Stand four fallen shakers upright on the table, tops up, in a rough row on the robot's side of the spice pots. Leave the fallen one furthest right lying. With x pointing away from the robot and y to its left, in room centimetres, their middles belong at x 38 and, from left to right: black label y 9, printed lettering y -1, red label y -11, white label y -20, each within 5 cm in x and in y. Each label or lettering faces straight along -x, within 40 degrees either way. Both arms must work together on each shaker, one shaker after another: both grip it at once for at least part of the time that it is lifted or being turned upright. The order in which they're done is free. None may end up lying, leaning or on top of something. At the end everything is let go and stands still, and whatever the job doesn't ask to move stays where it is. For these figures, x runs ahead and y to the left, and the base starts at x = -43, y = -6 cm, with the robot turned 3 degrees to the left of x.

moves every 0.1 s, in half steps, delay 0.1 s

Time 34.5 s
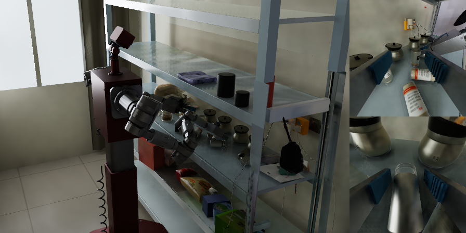C519 R570699742561560551563501423056e519665640 L530673775591522466465501406057e403671827 E500537

R505514504e490506507
R501508503499500502474
R500500500499500502474
R500500500500500500491
R500500500500500500492
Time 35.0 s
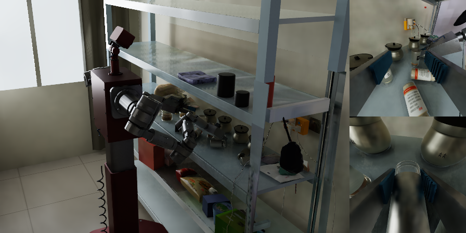C519 R570701743561561551563501423039e518665641 L530673775591522466465501406057e403672826 E500537

R500500500500500500492
R500500500500500500492
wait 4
R501488503501500498490 L500502496503500497500
R499474506503500497490 L500504491507500494500
R500456509505500494490 L502510481522500486500
R501444512508500493490 L504514471533502480500
R495448511515500505490 L503516464537502477500
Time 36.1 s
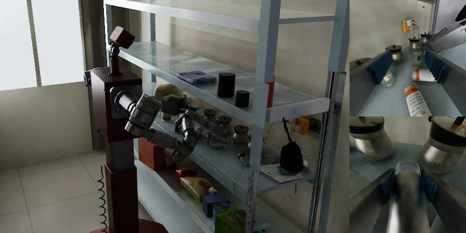C519 R571694744563558552563501423039e518665640 L531675771593518469466519408057e402677820 E500537

R487456509522500514490 L504516462538500474500
R480470506530498525490 L501512465534496478500
R474480504536498532490e492532465 L497510468530496483500
R474482499534498536490e486534467 L492506470527494484500
R471482502534496536490 L489504471526492486500
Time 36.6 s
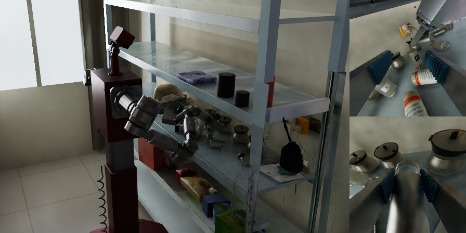C519 R564685746548554569559538429039e518668635 L531678762597508475475553419057e398688803 E500537

R468480503534496536490 L481502469530492487500e479522444
R465476504534498536490 L476498467532490488500e475518444
R458478509531496538490 L466494464537488491504
R452478513527494541490 L458490463542488491500
R448484518525494542490 L455488464541488492500
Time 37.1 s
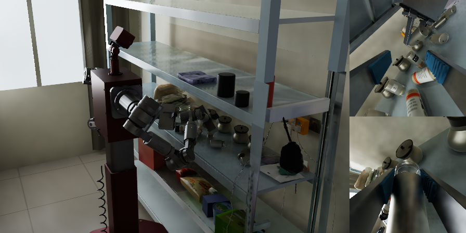C519 R554678748528543586541575448039e514674629 L523676753599504487489579439060e391693787 E500537

R447490520522494543490 L452484465544488491500
R449496520519496544490 L458486467538494493500e459500446
R451498521519496546490 L466488473536494494500e463498450
R457500518517496541490 L483490484521496497500
R467500514514498533490 L497492492512498499500
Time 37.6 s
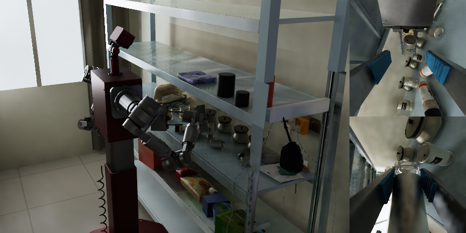C519 R541676753508534594509593465039e510677628 L513673745600501495497595468060e382694774 E500537

R478498510511498523490 L503496497506498501500
R484498506509498515490 L507498499e497500472
R492498503504500506490 L504500500e492498474
hold
hold
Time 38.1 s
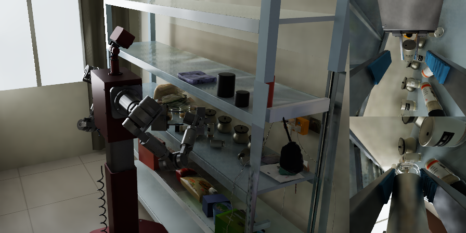C519 R538677754504529596497596471039e508679628 L515672745600501496498595470060e383694771 E500537

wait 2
B500495500
B500490500
B500485500
B500482500
B500482500
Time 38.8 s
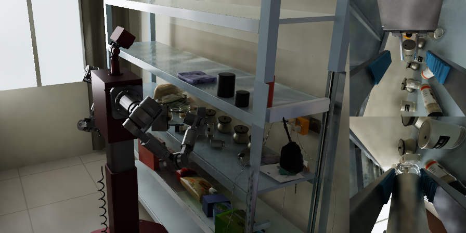C519 R539677752503529596497596471039e509679626 L516672742600501496498595470060e384694768 E500537

B500482500
B500482500
B500482500
B500482500
B500482500
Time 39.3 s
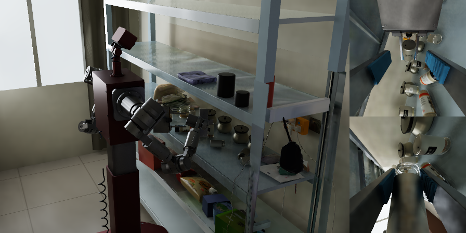C519 R542677746503529596497596471039e512679620 L518672737600501496498595470060e386694762 E500537

B500482500
B500482500
B500482500
B500482500
B500482500
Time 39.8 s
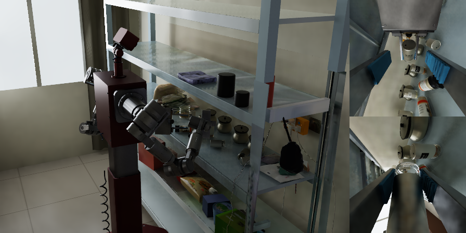C519 R544677740503529596497596471039e514679615 L521672731600501496498595470060e389694757 E500537

B500482500
B500482500
B500482500
B500482500
B500482500
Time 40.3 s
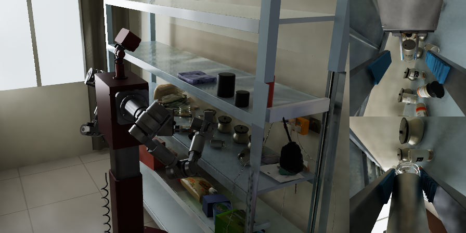C519 R547677735503529596497596471039e517679609 L524672725600501496498595470060e391694751 E500537

B500482500
B500482500
B500482500
B500482500
B500483500
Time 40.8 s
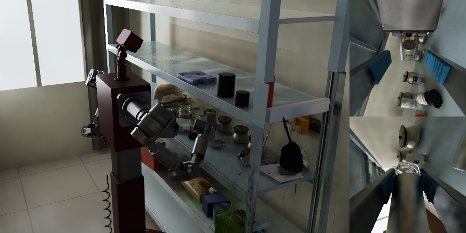C519 R549677729503529596497596471039e520679603 L526672719600501496498595470060e394694745 E500537

B500483500
B500483500
B500482500
B500482500
B500482500
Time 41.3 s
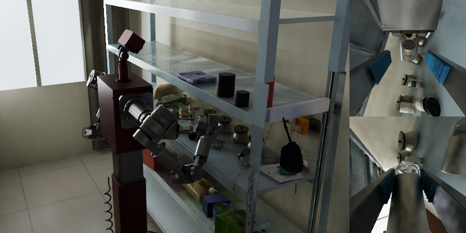C519 R552677724503529596497596471039e522679598 L529672714600501496498595470060e397694740 E500537

B500482500
B500482500
B500482500
B500482500
B500482500
